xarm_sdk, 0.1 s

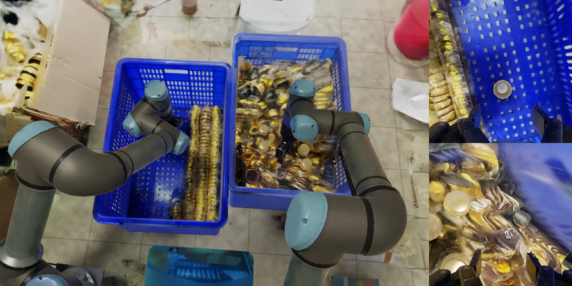R 541 -255 303, -43 1 -90, -79 48 38, 58. L 660 213 184, 0 1 -100, 18 98 1, 68. Camera 132 -45 1550, 33 4 -94, 11 -99 0
right.set_servo_cartesian([540.6, -254.6, 303.3, 157.3, -11.6, -116.7])
right.set_gripper_position(567)
left.set_servo_cartesian([659.5, 212.9, 183.7, 179.6, 0.1, 169.4])
left.set_gripper_position(662)

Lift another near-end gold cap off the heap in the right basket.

right.set_servo_cartesian([548.9, -308.2, 281.1, 169.9, -21.2, -126.9])
right.set_gripper_position(562)
left.set_servo_cartesian([659.5, 212.9, 183.7, 179.6, 0.0, 169.3])
left.set_gripper_position(657)
